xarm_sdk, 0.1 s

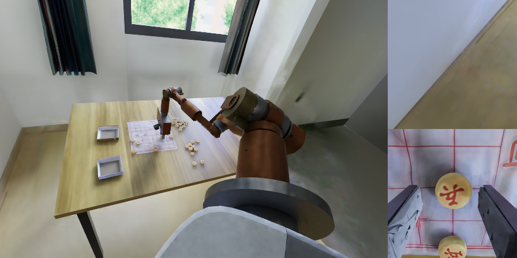R 599 -772 30, 0 0 -100, 75 -67 0, 33. L 610 472 -73, 65 2 -76, 2 -100 -1, 84. Base. Head -62 45. Camera 140 -46 778, 27 -74 -61, -87 -46 17
right.set_servo_cartesian([599.3, -772.2, 30.0, -179.7, 0.0, 48.2])
right.set_gripper_position(336)
left.set_servo_cartesian([610.2, 472.0, -73.1, -179.4, -40.2, 0.6])
left.set_gripper_position(850)
base.move(0.0, 0.0, 0.0)
head.move(-61.7, 45.0)

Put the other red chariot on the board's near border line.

right.set_servo_cartesian([593.1, -776.6, 42.8, -180.1, -0.4, 48.5])
right.set_gripper_position(325)
left.set_servo_cartesian([610.2, 472.0, -73.1, -179.5, -40.3, 0.6])
left.set_gripper_position(841)
